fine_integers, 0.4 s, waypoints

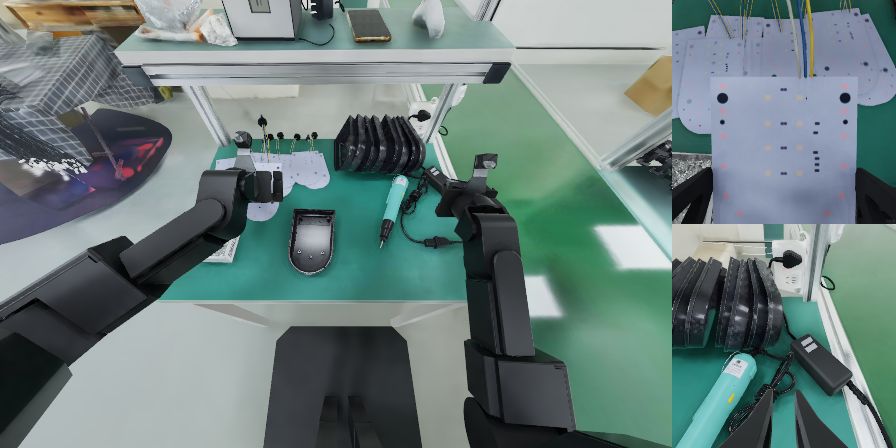R 551 -240 149, 93 -2 -37, -2 -100 0, 14. L 564 215 125, 66 2 -75, 0 -100 -3, 91. Base. Camera 217 26 537, 50 0 -87, 0 -100 0
55063,-23962,14918,25825,-250,17592,1397,56432,21459,12496,-29203,209,-10937,9107,0,0,0

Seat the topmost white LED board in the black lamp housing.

55076,-23960,14935,25823,-263,17599,1528,51632,18644,13515,-28763,267,-11757,8122,-17,-1,5
